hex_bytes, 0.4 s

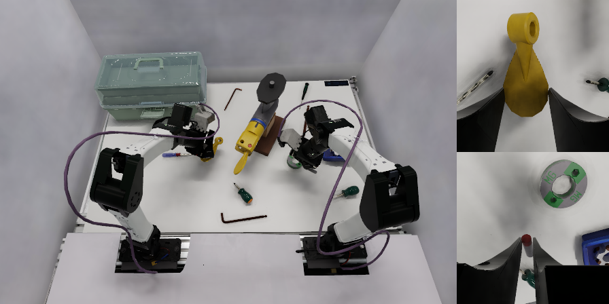R 254 855 437, -25 96 13, 43 -1 90, 12. L -100 869 504, 56 77 31, 76 -31 -58, 51. Camera 946, -2 87 50, 100 2 0

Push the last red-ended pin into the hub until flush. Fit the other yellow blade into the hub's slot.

9BF7A37497DEA65818FFF6BFA266E865D7F5672DF6
